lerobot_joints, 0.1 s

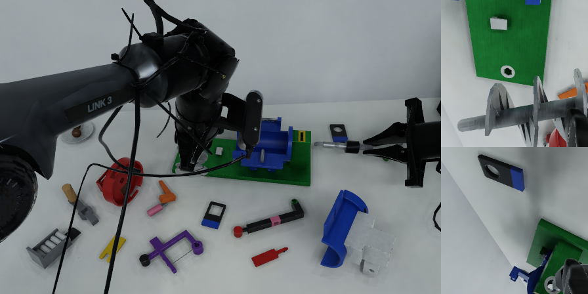R joints -11 118 -62 79 48 12, 433 -222 70, 45 66 -60, -86 15 -48, 11. L joints -35 117 -96 19 63 56, 401 86 125, 34 14 -93, -93 18 -31, 3. Camera -12 20 547, 69 4 -72, 0 -100 -5
{"right_j1.pos": -10.7, "right_j2.pos": 117.6, "right_j3.pos": -61.8, "right_j4.pos": 79.4, "right_j5.pos": 47.8, "right_j6.pos": 12.3, "right_grip.pos": 11, "left_j1.pos": -35.4, "left_j2.pos": 117.5, "left_j3.pos": -95.8, "left_j4.pos": 18.8, "left_j5.pos": 62.8, "left_j6.pos": 55.7, "left_grip.pos": 3}

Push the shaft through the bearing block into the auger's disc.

{"right_j1.pos": -10.7, "right_j2.pos": 117.6, "right_j3.pos": -61.8, "right_j4.pos": 79.4, "right_j5.pos": 47.8, "right_j6.pos": 12.3, "right_grip.pos": 0, "left_j1.pos": -38.4, "left_j2.pos": 117.0, "left_j3.pos": -99.1, "left_j4.pos": 22.2, "left_j5.pos": 57.4, "left_j6.pos": 28.6, "left_grip.pos": 0}
